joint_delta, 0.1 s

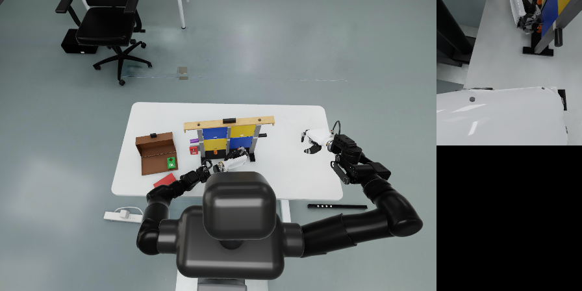R joints 160 -61 -88 102 -47 8 4, 400 -324 278, -3 50 -87, 98 18 7, 37, tips -54 109 197, -55 181 186, -64 128 153, -84 130 144, -104 131 134. L joints -40 0 -26 -61 -127 12 6, 479 -58 69, 83 -10 -54, -20 -97 -12, 24, tips 38 128 191, 44 181 195, 56 130 159, 76 134 150, 96 137 141. Camera -93 30 1190, 47 2 -88, 3 -100 -1

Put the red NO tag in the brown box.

R500500500500500500500505t500500500i500500500 L512518500455499484481513t500499500i500501500
